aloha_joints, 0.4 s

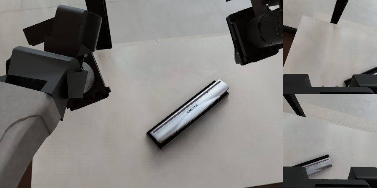R joints 4 93 85 -51 0 -7, 370 -231 203, 51 3 -86, 18 -98 7, 24. L joints -26 90 84 -54 -11 -34, 329 102 213, 53 -4 -85, 16 -98 15, 23. Camera 52 54 731, 46 -8 -89, -18 -98 0
[-0.446, 1.570, 1.462, -0.938, -0.193, -0.599, 0.31, 0.073, 1.619, 1.477, -0.892, 0.006, -0.129, 0.33]

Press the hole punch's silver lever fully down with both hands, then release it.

[-0.552, 1.761, 1.562, -1.052, -0.175, -0.852, 0.11, 0.109, 1.812, 1.580, -1.040, -0.004, -0.206, 0.13]
